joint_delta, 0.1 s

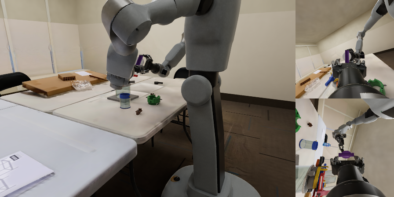R joints 1 44 -92 87 -48 7 71, 393 -4 250, 10 94 32, -26 -29 92, 81. L joints 43 -18 39 -107 -34 -43 13, 372 50 247, 31 -95 8, -88 -32 -34, 77. Camera -246 975 371, 49 -82 -29, -86 -51 0

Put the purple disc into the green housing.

R499498501502501500499460 L499497500499502505498501
